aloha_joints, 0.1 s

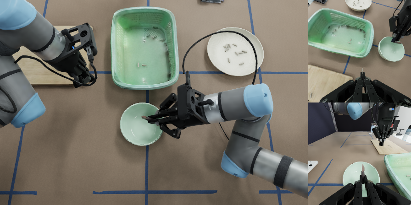R joints 29 -58 68 0 117 5, 401 -25 79, 1 82 -57, 100 -1 0, 11. L joints -44 -123 -87 -116 -127 7, 522 163 112, 0 -29 -96, -96 -27 9, 4. Camera 189 -18 796, 35 -1 -94, -1 -100 1
[-0.767, -2.152, -1.512, -2.017, -2.216, 0.123, 0.04, 0.507, -1.004, 1.186, 0.006, 2.043, 0.084, 0.12]

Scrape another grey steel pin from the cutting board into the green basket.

[-0.626, -2.090, -1.550, -2.367, -2.162, 0.117, 0.00, 0.507, -1.004, 1.186, 0.006, 2.043, 0.084, 0.00]
